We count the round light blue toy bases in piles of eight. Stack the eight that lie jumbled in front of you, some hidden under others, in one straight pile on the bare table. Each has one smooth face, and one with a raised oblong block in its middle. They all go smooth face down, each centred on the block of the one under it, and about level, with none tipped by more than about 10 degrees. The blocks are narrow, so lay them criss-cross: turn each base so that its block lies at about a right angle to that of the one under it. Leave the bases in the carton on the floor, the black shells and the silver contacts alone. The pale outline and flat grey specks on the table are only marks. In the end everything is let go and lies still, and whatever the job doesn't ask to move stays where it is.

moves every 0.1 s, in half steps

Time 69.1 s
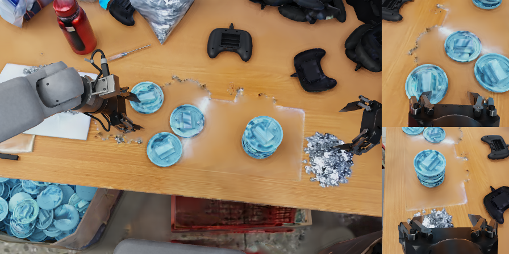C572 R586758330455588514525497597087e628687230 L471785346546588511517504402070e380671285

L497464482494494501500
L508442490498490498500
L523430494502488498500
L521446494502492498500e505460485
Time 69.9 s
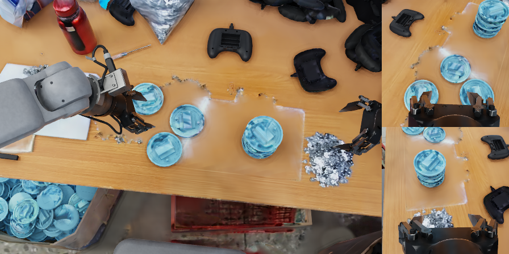C572 R586758330455588514525497597087e628687230 L480765341545588517534501406069e380660280

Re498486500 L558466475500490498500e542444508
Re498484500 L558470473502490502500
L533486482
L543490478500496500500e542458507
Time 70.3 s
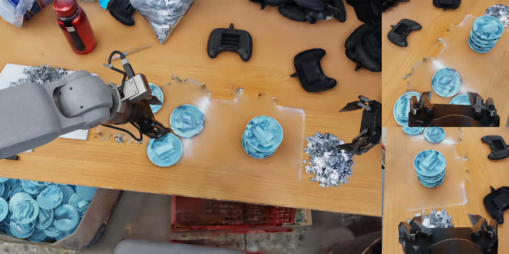C572 R586758330455588514525497597087e628685230 L490760337544587521541501409069e387652282

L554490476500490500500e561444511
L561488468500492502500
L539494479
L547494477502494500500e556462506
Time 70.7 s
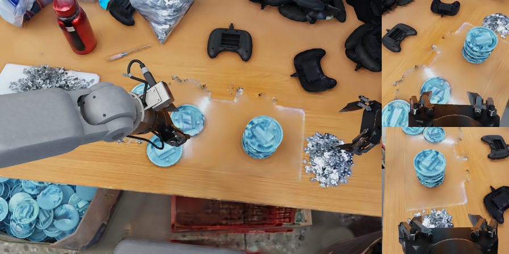C572 R586758330455588514525497597087e628685230 L501758333542587524547501412069e398644284

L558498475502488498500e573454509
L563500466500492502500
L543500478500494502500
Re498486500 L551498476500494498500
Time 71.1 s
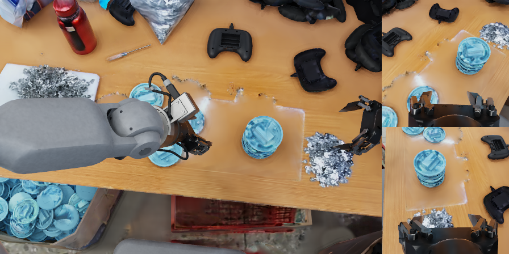C572 R586758330455588514525497597087e628685230 L512758328541587527554501416069e411638286

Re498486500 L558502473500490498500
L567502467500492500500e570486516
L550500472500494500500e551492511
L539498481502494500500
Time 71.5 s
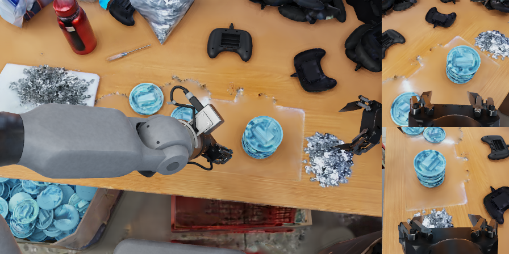C572 R586758330455588514525497597087e628684230 L522758324539587531560501420069e421637289

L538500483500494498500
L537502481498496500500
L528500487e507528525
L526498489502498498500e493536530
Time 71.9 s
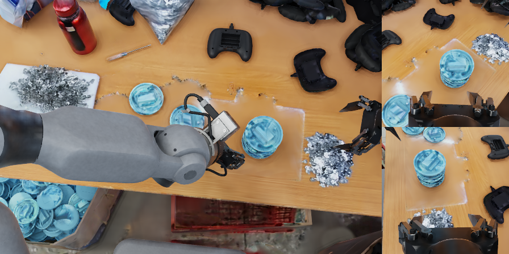C572 R586758330455588514525497597087e628683230 L528758321537587532563502422069e426638292

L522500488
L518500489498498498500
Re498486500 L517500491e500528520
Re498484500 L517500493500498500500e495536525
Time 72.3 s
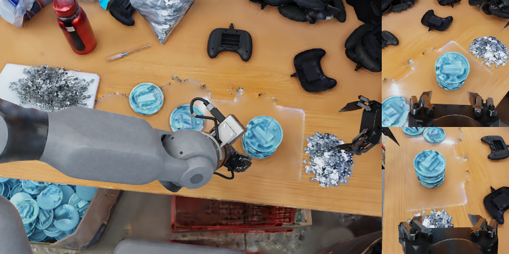C572 R586758330455588514525497597087e628682230 L531758320537587533565501424069e426643295

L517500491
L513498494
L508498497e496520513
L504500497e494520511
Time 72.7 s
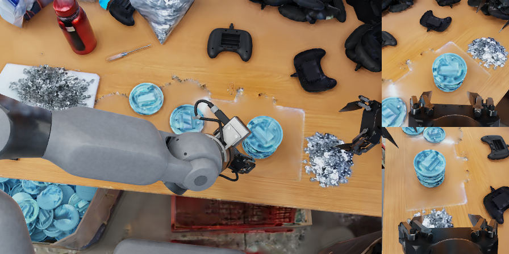C572 R586758330455588514525497597087e627682230 L533758319537587533565501424069e426646298

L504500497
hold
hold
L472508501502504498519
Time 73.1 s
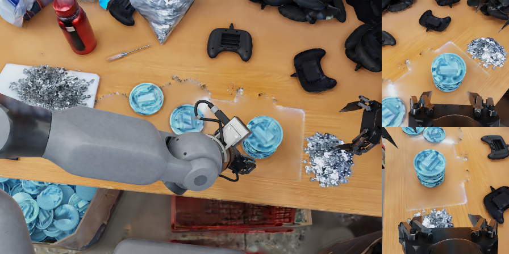C572 R586758330455588514525497597087e627681230 L533758319539586533564500423072e424647298

L443516502502510498519
L431524499500510498514
L431524499500510498500
L428526497500512498500
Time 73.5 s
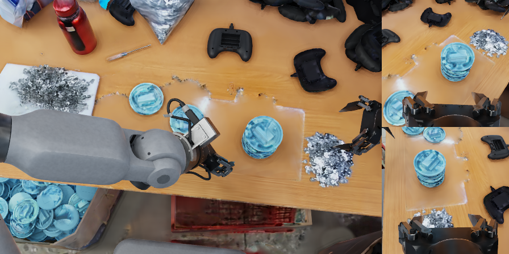C572 R586758330455588514525497597087e627681230 L520761320543585531557500418087e409651295

L430524497500510500500
L430524497500510500500
L431522499502512498500
L431522501500510498500
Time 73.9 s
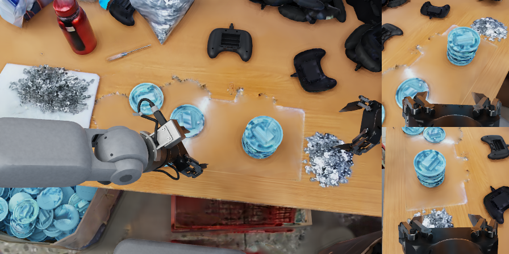C572 R586758330455588514525497597087e627681230 L506765320547584528549501413087e393655288

Re498486500 L433522498500510498500e445502457
Re498486500 L429522501502510498500e447500453
L429522503502510498500
L431522503500510498500
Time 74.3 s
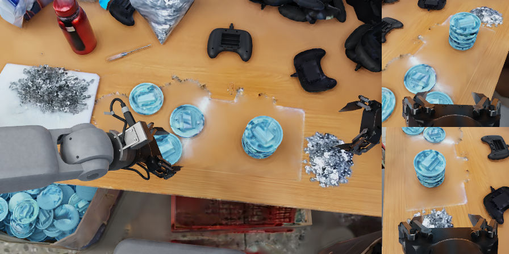C572 R586758330455588514524497597087e627680230 L493769320552582524540501408087e382657279

L431520503500508498500
L436518506502506498500
L462512503e481500475
L468510504500504500500e490494481
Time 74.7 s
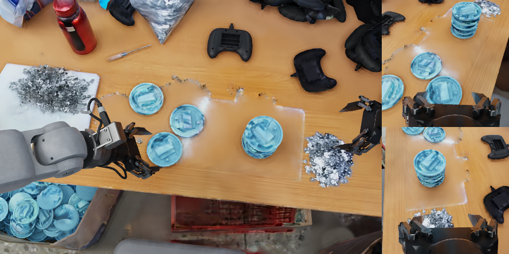C572 R586758330455588514525497597087e627680230 L483772320554581522537501407087e374660272

L468510502500508500500
L467510506
Re496486503 L474508503500502498500
Re496484503 L480504502
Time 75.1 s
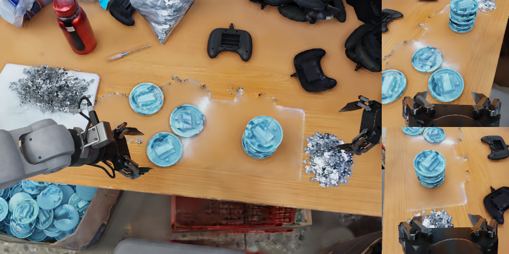C572 R586758330455588514525497597087e627679230 L478774320555581520532501405087e371661268

L480504504502502500500
L484504503
L486506501500502500500
L486504501
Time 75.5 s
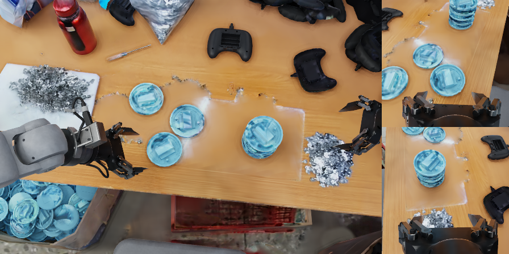C572 R586758330455588514525497597087e627678231 L474775320556581519530502405087e369662266

L486504503
L492502501
hold
hold
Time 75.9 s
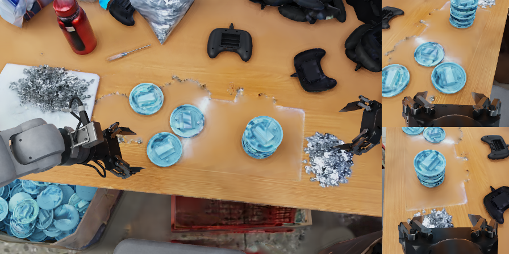C572 R586758330455588514525497597087e627678230 L473775320556581519530502405087e369662266

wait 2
L513518506
L528536509498502500500
L532542506
L530540509496500503500
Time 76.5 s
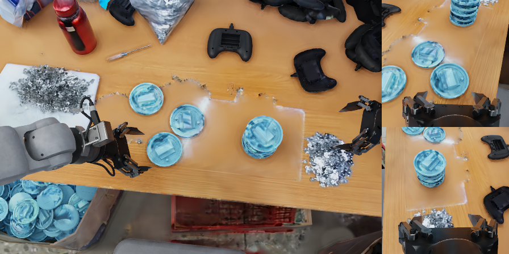C572 R586758330455588514525497597087e627678231 L478781322555581518530501405087e374663274

L525532505
L523524506
L519520505
L517516503
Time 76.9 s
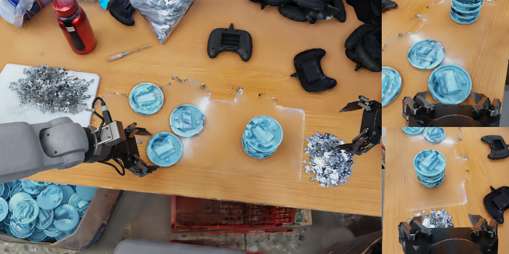C572 R586758330455588514525497597087e627677231 L482786323555582518530500405087e379664281

L510508500
Re498490502 L504502501
Re498490502 L502500502500500500494
L502500500500500500494
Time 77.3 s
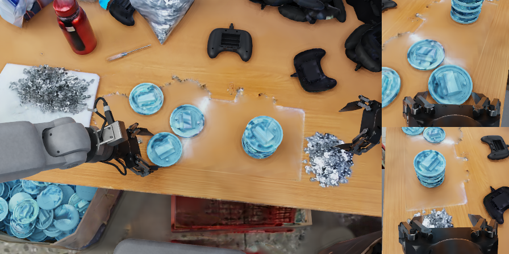C572 R586758330455588514525497597087e626677231 L482787324555582518530500405085e380664282

L504500499500500500488
L504500499500500500488
L502500498500502500488
L500500498500500500494
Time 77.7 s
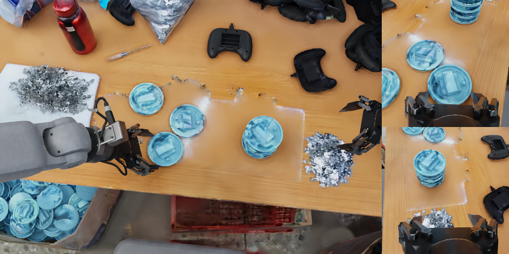C572 R586758330455588514525497597087e626676231 L483787324555582517529501404082e380664282

L500500500500500500494
L508484499500500498494
L514468499500498498504
L535454500
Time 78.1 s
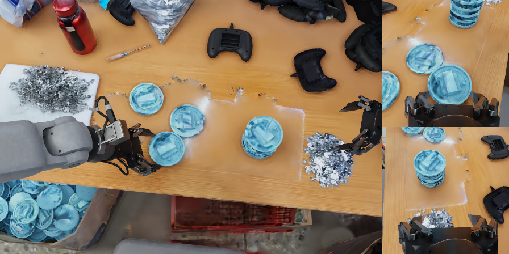C572 R586758330455588514525497597087e626676231 L485783323555582517531499405082e380663281

L553450500502496500500
L540466499
L542470496502500498500
L553468498502496498500
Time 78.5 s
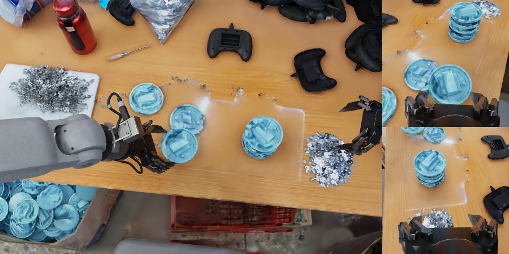C572 R586758330455588514525497597087e626676231 L494776323555581520534500406082e384660284

L558466495502496498500
Re496486503 L558470493
Re496486503 L562470495502496498500
L565466498
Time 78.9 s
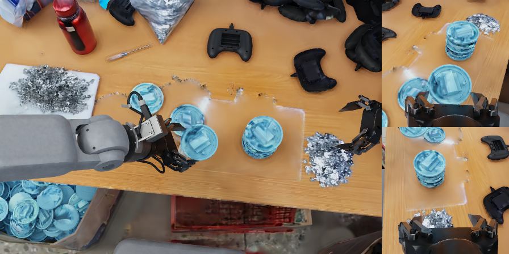C572 R586757330455588514525497597087e626675231 L506769323555580522537500407082e391657288

L566466492502496498500
L565466498
L562470495502498498500
L539480501
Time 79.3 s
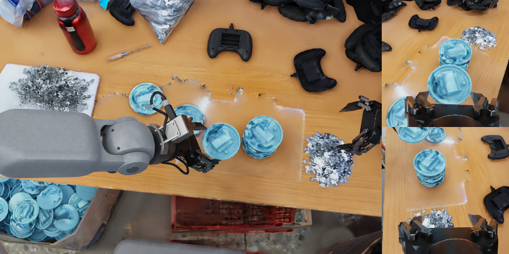C572 R586758330455588514525497597087e626675231 L518763322556580524540500408082e400654293

L532484498502498500500
L531484500500496500500
L532482498
Re496486503 L525484504502498498500
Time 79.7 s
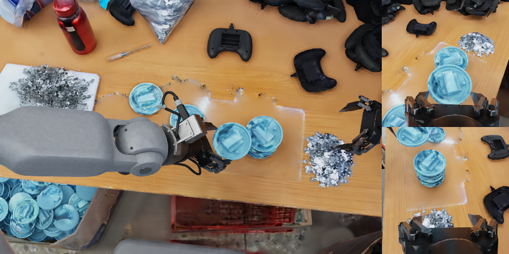C572 R586758330455588514525497597087e626674231 L524761321555579525542499409082e405653294

Re496486503 L521486502
L516490501
L514492501
L513492502502498500500
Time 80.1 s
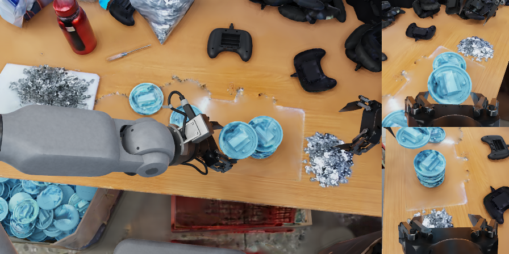C572 R586758330455588514525497597087e626673231 L527759321556579526543500410082e407652295

L513490502
L514490501
L509494502
L505496503
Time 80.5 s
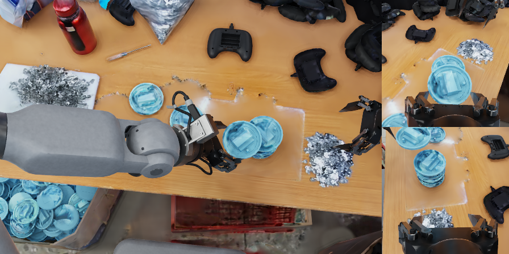C572 R586758330455588514525497597087e626673231 L529758321556579526543500410082e409652296

hold
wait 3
L525504512
L547510524
L556514528
